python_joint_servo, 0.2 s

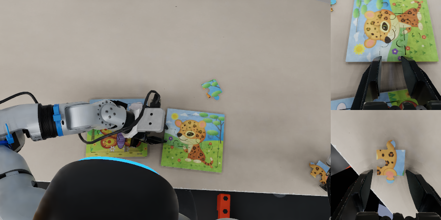R joints -46 -86 101 62 68 -36 72, 170 -412 13, 15 27 -95, 85 -53 -1, 51. L joints -59 53 -73 -19 -50 28 -21, 217 -17 15, 2 -74 -68, -100 -3 1, 29. Camera 64 -44 672, 31 4 -95, 14 -99 0
right.servo_j([-0.796, -1.508, 1.766, 1.090, 1.186, -0.634, 1.254])
right.gripper.move(0.051)
left.servo_j([-1.036, 0.924, -1.277, -0.325, -0.869, 0.487, -0.366])
left.gripper.move(0.029)

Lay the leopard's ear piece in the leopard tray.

right.servo_j([-0.790, -1.495, 1.770, 1.087, 1.185, -0.628, 1.240])
right.gripper.move(0.050)
left.servo_j([-1.027, 0.921, -1.299, -0.310, -0.866, 0.500, -0.368])
left.gripper.move(0.030)
